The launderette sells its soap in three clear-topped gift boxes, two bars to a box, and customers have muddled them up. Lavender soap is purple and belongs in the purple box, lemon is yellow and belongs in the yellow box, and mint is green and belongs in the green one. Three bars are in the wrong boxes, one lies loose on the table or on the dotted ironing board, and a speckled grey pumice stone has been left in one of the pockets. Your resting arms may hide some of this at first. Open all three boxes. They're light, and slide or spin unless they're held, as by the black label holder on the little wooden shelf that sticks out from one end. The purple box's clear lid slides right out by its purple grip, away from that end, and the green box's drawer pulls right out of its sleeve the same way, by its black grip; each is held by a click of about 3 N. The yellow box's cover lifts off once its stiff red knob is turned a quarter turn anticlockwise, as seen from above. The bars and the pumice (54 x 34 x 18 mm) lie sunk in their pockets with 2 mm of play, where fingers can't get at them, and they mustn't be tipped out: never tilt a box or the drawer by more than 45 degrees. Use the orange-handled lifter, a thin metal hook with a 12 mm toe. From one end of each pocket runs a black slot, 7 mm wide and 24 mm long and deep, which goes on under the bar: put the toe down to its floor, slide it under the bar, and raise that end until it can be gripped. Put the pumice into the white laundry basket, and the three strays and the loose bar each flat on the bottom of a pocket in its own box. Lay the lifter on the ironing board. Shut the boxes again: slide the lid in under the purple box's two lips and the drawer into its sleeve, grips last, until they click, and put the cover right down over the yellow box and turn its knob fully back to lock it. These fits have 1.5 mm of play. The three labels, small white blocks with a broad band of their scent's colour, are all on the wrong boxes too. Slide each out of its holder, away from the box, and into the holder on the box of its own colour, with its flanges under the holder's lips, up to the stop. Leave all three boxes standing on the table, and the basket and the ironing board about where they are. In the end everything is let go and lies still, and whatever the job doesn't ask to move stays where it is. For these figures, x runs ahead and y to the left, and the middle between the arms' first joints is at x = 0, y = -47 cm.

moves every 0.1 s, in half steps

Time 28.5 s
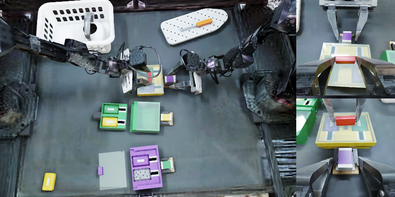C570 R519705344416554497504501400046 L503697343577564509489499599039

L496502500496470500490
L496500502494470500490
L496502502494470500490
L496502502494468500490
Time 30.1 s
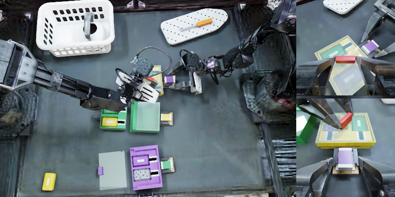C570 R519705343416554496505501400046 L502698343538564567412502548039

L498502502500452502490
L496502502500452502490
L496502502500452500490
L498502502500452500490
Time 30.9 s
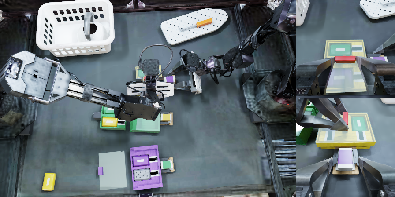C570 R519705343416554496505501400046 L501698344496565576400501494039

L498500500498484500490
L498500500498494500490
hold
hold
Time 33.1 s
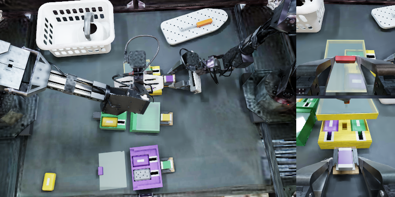C570 R518705344416553497504500400046 L489689345493566575400500491039

R502502496 L433486487502506498490
R502502496 L445488486502508498490
L443490488502508498490
L433494487502508500490
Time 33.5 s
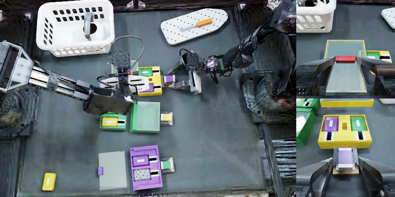C570 R518705344416554497504501400046 L478689344493566575400501491039

L445494488502508500490
L461512489502508500490
L472530492502508500490
L480526493502508500490
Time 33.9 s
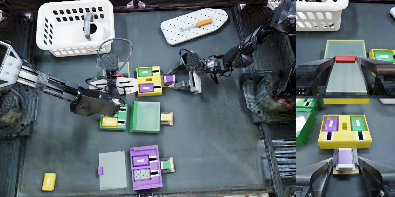C570 R518705344416554497504501400046 L471692344494566575400502491039

L490526493502508500490
L497528492502508502490
L497532492502506504490
L497532492502506504490
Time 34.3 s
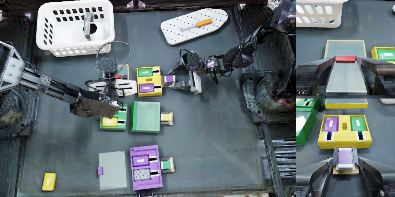C570 R518705344416554497504501400046 L471695343495566575400503491039

L496524494504508504490
L496522494504508506490
L496522494504508506490
L496524494502506504490
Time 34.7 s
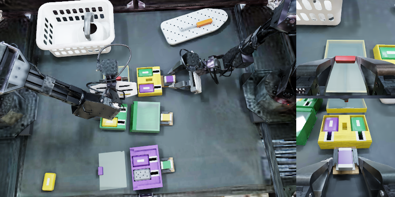C570 R518705344416554497504501400046 L471699344495566575400503491039

L499524492502506504490
L497520492502508504490
L496512494502508504490
L496508494502508504490
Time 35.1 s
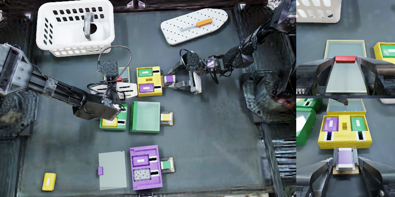C570 R518705344416554497504501400046 L471701343495566575400503491039

L496508494502506504490
L496506494502506504490
L496506494502506504490
L496504494502506504490
L496504496
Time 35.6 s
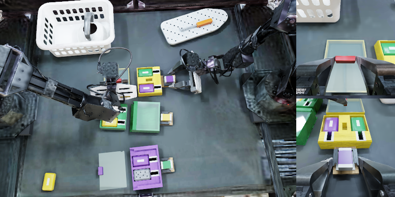C570 R518705344416554497504501400046 L471701343496565576400502493039

hold
hold
hold
hold
R500500500500500500517 L500500500500500500514
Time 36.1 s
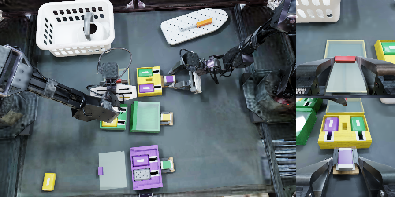C570 R518705344416554497504501400046 L470701343496565576400501494039

R500500500500500500517 L500500500500500500512
R500500500500500500515 L500500500500500500510
hold
hold
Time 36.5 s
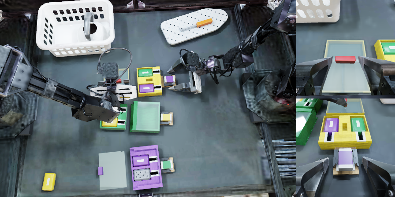C570 R518705344416554497504501400061 L470701343496565576400501494050

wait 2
R510462507 L501484492
R521424512 L501470486
R534426536492524493495 L502458478
R542452557487546485495 L506448476
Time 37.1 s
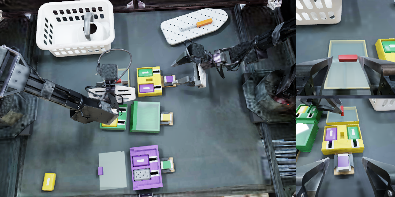C570 R522694346416555501497497400059 L469699341495564576400498495050

R546480565479560481500 L510444475498498494500
R545490569475564480500 L512442475498498494500
R543496567471564484500 L511458483498498494500
R541494567471562486500 L513472489499498492500
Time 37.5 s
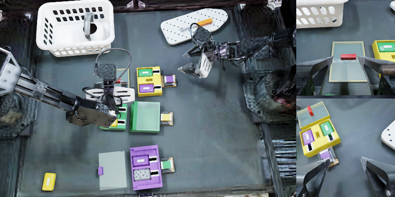C570 R530692357427566520460484410057 L469693337495564576400498495050

R537492569471564488500 L512482495499498492500
R535490571471564490500 L510484497498498494500
R533488569470566492500 L512484497498500494500
R531486568472566494500 L512484497498498494500
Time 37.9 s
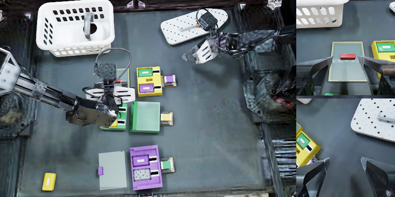C570 R537692367443575532428473436057 L470692337495564576400499494050

R531486568474566494500 L508488497
R531486566474566494500 L504492498
R532486564476566494500 L502496500
R532488562476566494500
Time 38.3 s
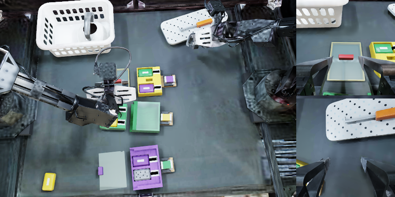C570 R542690375458582538410468470057 L470691337495565576400501494050

R530490562474566494500
R532492560474566494500
R530492558472566496500
R530492556472566496500
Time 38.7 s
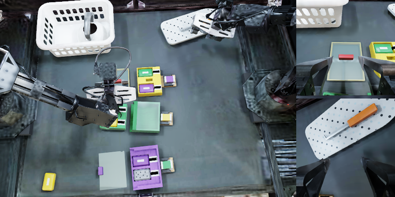C570 R548689385478590536407469518057 L470691337496565576400501494050

R530492556472566496500
R530490556472566498500
R530490556472566498500
R530490554470566498500
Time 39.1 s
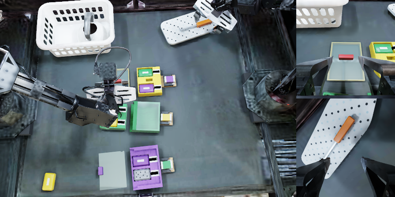C570 R552688392490596527419476554057 L470691337496565576400501494050

R530490554470566500500
R530492552470566500500
R527496548466564500500
R525500544464562497500
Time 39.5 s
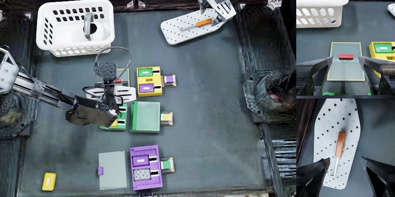C570 R557688400498599510447490584057 L470691337496565576400501494050

R522520536476540498500
R518540531488520499500
R510530523496508500500
R505510516
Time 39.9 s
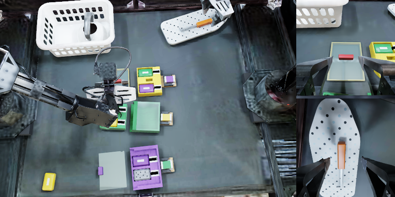C570 R560693403500600499462501593057 L470691337496565576400501494050

R503498512
R503496512
R503496512
R503496512
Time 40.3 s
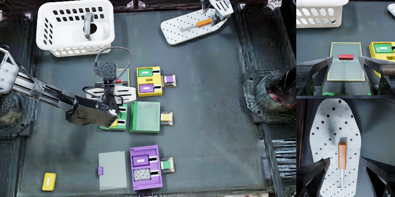C570 R560693404500600499462501593057 L470691337496565576400501494050

R503496510
R504498504
hold
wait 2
R504510504
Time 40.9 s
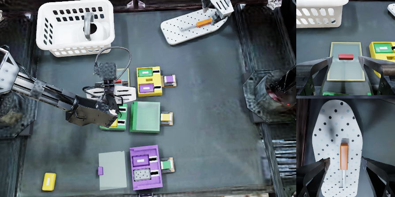C570 R560693405500600499463501593057 L470691337496565576400501494050

R506522506
R506528504
R506528500502500500500
R506528496
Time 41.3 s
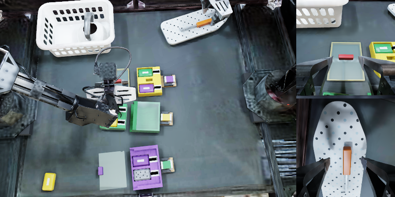C570 R560697407499600501463499593057 L470691337496565576400501494050

R505528492
R507522492
R507514492
R505508492
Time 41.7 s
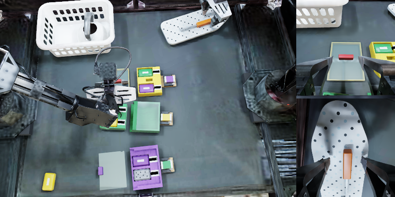C570 R560699407499600501463499593057 L470691337496565576400501494050

R507506492
R507506492
R507506492
R502504494
R502502496
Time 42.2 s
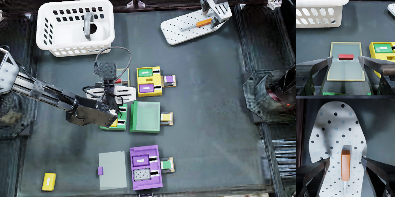C570 R561700406499600500464500593057 L470691337496565576400501494050

hold
hold
hold
hold
R498498500500500500460
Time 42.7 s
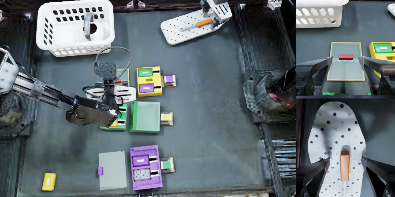C570 R561700406500600500463500593057 L470691337496565576400501494050

R498498500500500500460
R500500500500500500460
R498498502500500500476
R498498502500500500484
